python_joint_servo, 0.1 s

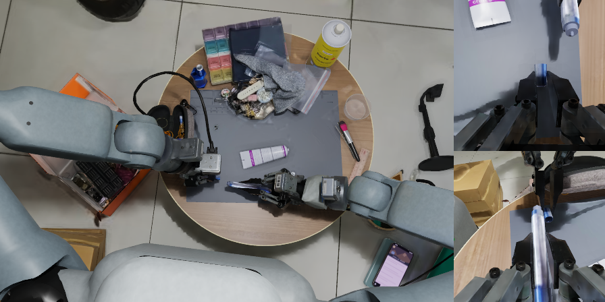R joints -151 -25 61 116 47 27 -17, 230 -48 67, 0 91 -41, 100 -2 -4, 13. L joints 135 49 -67 -128 -78 23 4, 246 22 48, -7 -46 -88, -99 -7 12, 12. Camera 142 -20 1064, 17 2 -99, 12 -99 0
right.servo_j([-2.639, -0.437, 1.057, 2.027, 0.815, 0.473, -0.301])
right.gripper.move(0.013)
left.servo_j([2.363, 0.851, -1.175, -2.225, -1.356, 0.404, 0.062])
left.gripper.move(0.012)

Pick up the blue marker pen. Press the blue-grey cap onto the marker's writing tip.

right.servo_j([-2.623, -0.421, 1.053, 2.048, 0.790, 0.442, -0.279])
right.gripper.move(0.000)
left.servo_j([2.342, 0.870, -1.192, -2.187, -1.396, 0.428, 0.133])
left.gripper.move(0.000)
